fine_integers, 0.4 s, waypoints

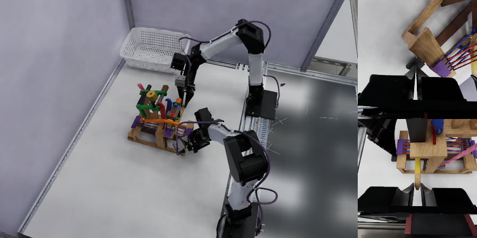R 325 -120 91, 0 87 -49, 100 -2 -3, 15. L 228 27 28, 46 -5 -89, 66 -65 38, 0. Camera 126 621 1074, 16 -55 -82, -96 -28 -1
32536,-11965,9150,-15955,-15466,-9080,1537,22817,2700,2754,25834,11718,5908,0

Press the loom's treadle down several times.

33073,-10969,9356,-16005,-15580,-9341,0,22596,2837,2538,25979,11634,5861,0
